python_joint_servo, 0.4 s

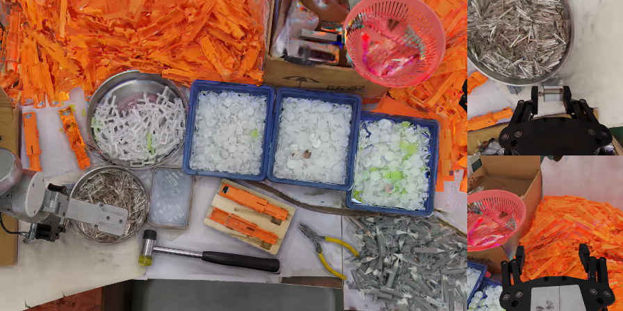R joints -5 14 31 -126 3 50 44, 462 -339 243, 93 22 -28, 24 -97 2, 70. L joints -104 85 127 -129 0 36 -66, 253 312 58, 1 -1 -100, -99 11 -1, 32. Camera 118 14 1062, 25 2 -97, 7 -100 0
right.servo_j([-0.084, 0.252, 0.538, -2.199, 0.059, 0.872, 0.761])
right.gripper.move(0.070)
left.servo_j([-1.809, 1.479, 2.224, -2.246, -0.002, 0.628, -1.153])
left.gripper.move(0.032)

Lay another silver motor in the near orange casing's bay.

left.servo_j([-1.745, 1.122, 2.163, -2.289, 0.128, 0.272, -1.108])
left.gripper.move(0.025)
